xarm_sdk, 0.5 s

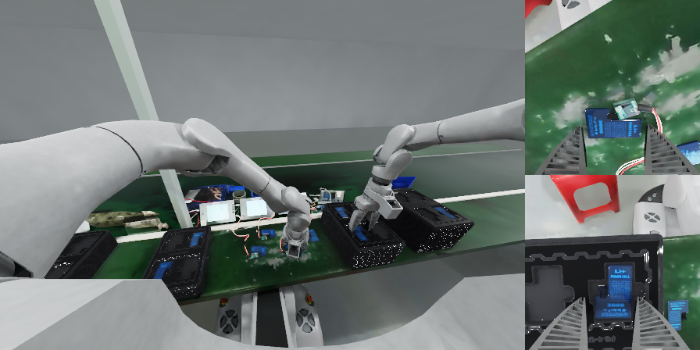R 210 -407 135, 0 0 -100, -6 100 0, 65. L 208 -125 18, 31 -10 -94, 30 96 0, 83. Base. Camera -240 25 654, 88 -1 -48, -1 -100 0
right.set_servo_cartesian([210.4, -406.9, 135.2, 179.8, -0.1, -176.4])
right.set_gripper_position(460)
left.set_servo_cartesian([208.2, -125.3, 17.9, -179.9, 19.2, 162.8])
left.set_gripper_position(587)
base.move(0.0, 0.0, 0.0)

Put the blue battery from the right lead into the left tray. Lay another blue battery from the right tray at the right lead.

right.set_servo_cartesian([212.4, -405.4, 136.2, 179.9, 0.1, -176.2])
right.set_gripper_position(464)
left.set_servo_cartesian([208.7, -125.0, 17.9, -179.9, 19.2, 162.8])
left.set_gripper_position(596)
